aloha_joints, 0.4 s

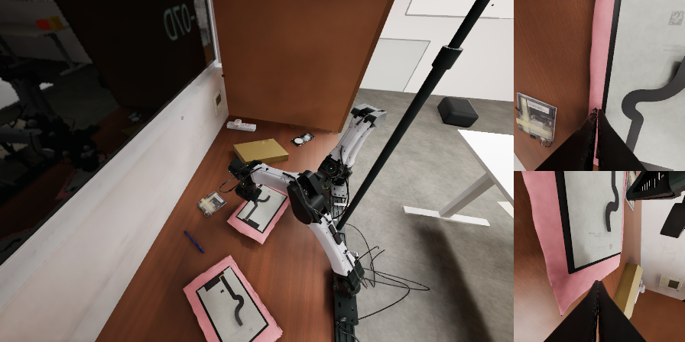R joints 53 73 20 -4 44 -33, 240 -123 78, 79 -10 -61, 57 -25 78, 0. L joints -33 135 113 -56 5 74, 417 -38 63, 12 -20 -97, -94 29 -17, 0. Camera 257 492 835, 15 -67 -73, -98 -21 0
[-0.574, 2.365, 1.976, -0.978, 0.096, 1.294, 0.00, 0.924, 1.282, 0.347, -0.071, 0.771, -0.571, 0.00]

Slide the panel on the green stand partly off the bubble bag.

[-0.578, 2.416, 2.081, -1.035, 0.209, 1.361, 0.00, 0.881, 1.261, 0.332, -0.081, 0.677, -0.626, 0.00]
